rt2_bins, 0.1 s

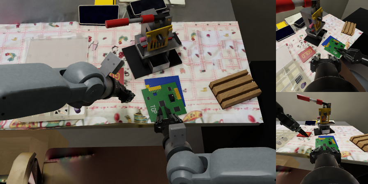R 500 -100 16, 85 5 -53, 5 -100 -2, 16. L 542 13 72, 34 -36 -87, -72 -70 1, 41. Camera 111 13 876, 47 -3 -88, -7 -100 0

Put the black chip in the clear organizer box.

0 128 128 128 128 128 128 215 128 119 127 128 128 117 154
